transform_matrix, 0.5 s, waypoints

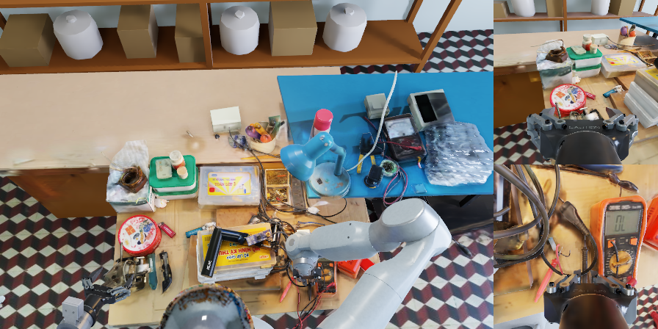R 261 -289 19, -16 -20 -97, -12 -97 22, 17. L 293 324 200, 78 -22 -59, -26 -97 3, 101. Camera -7 -47 1363, 49 -3 -87, -5 -100 1
right matrix: 0.980 -0.116 -0.165 0.261 -0.148 -0.968 -0.200 -0.289 -0.136 0.221 -0.966 0.019; gripper: 0.017
left matrix: 0.574 -0.258 0.777 0.293 -0.132 -0.966 -0.224 0.324 0.808 0.026 -0.588 0.200; gripper: 0.101

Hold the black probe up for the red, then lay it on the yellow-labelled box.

right matrix: 0.978 -0.122 -0.170 0.261 -0.161 -0.959 -0.235 -0.289 -0.134 0.257 -0.957 0.016; gripper: 0.015
